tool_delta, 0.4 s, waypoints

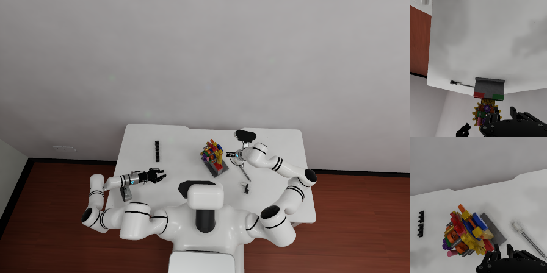R 117 1138 541, -23 89 39, 96 27 -5, 18. L -246 1212 473, 83 44 35, -45 16 88, 27. Camera 1373, -1 87 50, 100 2 0

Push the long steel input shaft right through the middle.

R497541522497494478499 L498501500500500500499
